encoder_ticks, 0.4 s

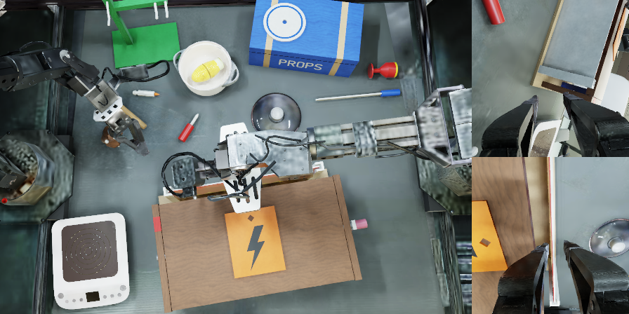R joints 3 25 -18 -1 83 -4, -26 -2 140, 2 -3 -100, 99 14 1, 16. L joints 49 -5 56 -63 64 45, 40 208 99, -58 -58 -58, -40 -42 82, 27. Camera -163 12 949, 21 1 -98, -2 -100 -1
2079,2336,1848,2039,2988,2006,16,2606,1986,2683,1330,2780,2564,27

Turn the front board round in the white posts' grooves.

2079,2328,1836,2044,2992,2005,16,2713,1999,2732,1230,2880,2660,26
